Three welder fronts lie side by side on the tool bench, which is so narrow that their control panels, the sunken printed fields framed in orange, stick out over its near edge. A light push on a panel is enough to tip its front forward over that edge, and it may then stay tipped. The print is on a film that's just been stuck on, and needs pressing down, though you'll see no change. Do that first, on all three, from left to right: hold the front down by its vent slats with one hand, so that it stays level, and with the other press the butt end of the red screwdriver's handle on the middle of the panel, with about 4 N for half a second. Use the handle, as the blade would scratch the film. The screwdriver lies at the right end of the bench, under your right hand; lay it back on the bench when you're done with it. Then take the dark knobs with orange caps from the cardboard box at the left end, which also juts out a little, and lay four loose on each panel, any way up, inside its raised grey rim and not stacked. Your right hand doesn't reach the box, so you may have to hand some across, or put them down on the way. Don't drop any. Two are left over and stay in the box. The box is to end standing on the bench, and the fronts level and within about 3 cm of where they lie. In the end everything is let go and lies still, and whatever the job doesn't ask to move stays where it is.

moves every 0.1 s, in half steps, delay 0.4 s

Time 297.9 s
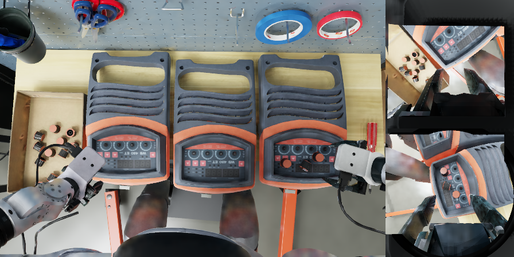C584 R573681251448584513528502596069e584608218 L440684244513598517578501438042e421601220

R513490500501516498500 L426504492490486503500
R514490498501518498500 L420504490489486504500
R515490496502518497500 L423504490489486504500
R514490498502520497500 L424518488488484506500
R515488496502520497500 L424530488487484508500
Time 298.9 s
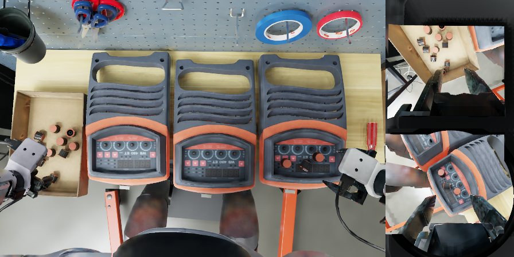C584 R574678249452584525548502588069e584601217 L411687245507599510589498454042e420604219

R514494498501510496500 L488522483491498506500
R516494499501510496500 L492522487492498504500
R514494498501510496500 L496524492493496502500
R514496498500510497500 L494520491495496504500
R514494498500508497500 L494518491495496504500
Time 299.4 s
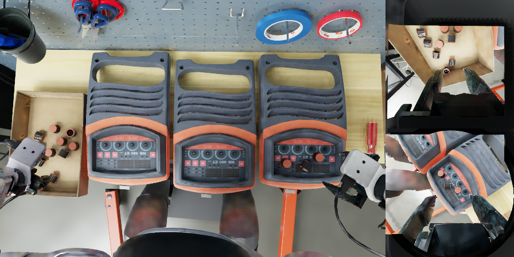C584 R574677248454584528555502584069e584599216 L408694244504600504591499458042e421613218

R516494499500508497500 L494518491
R517494498501508496500 L495518494
R516496499501506496500 L495514494
R513496500501504496500 L498508496
R513496500 L498504496
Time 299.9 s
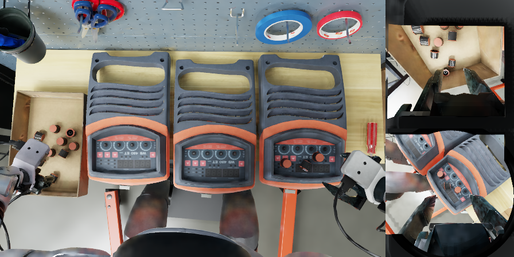C584 R574677248455584530558502581069e584598216 L409699244503600502592498460042e421617219

R513496500 L501502496
R514498501 L500502497
R514498501
R514498501 L500502497
R514498501 L500502497
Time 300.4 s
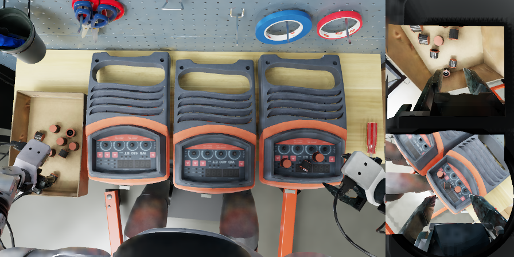C584 R574676247455584531559502580069e583597216 L408700243502600501592499460042e422619219

R514498501
R514498501
R514498501
R512498501
R508498499
R506498499
R504498501
hold
